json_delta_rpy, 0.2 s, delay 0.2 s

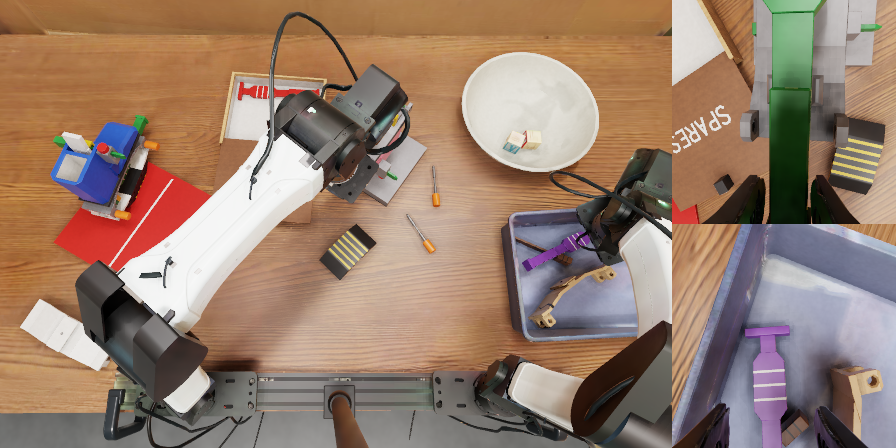R 264 -446 114, 18 -43 -88, -94 -34 -3, 42. L 330 13 214, 31 -4 -95, -56 -81 -15, 20. Camera 55 23 816, 30 -1 -95, 0 -100 1

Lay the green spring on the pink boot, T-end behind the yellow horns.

{"left": {"position": {"x": 1.2, "y": 2.6, "z": -5.7}, "rotation": {"roll": 0.1, "pitch": 0.1, "yaw": 0.5}, "grip": 0.00}}
